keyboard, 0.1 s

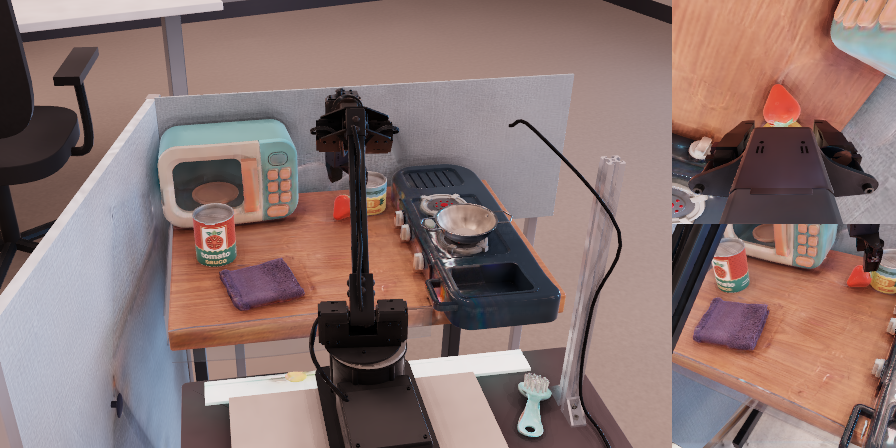R 16 629 1240, -1 99 13, -60 -11 79, 51. Camera 696, 0 50 87, 100 0 0

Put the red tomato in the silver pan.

> d1 f8 w1
